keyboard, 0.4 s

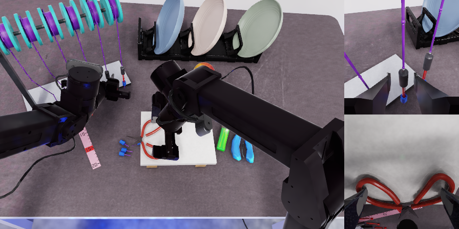R 5 627 299, -35 94 -2, 5 0 -100, 91. L -131 600 458, 17 45 87, 98 0 -19, 31. Camera 712, 7 86 50, 100 -8 0

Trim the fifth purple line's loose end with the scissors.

L> f1 w3
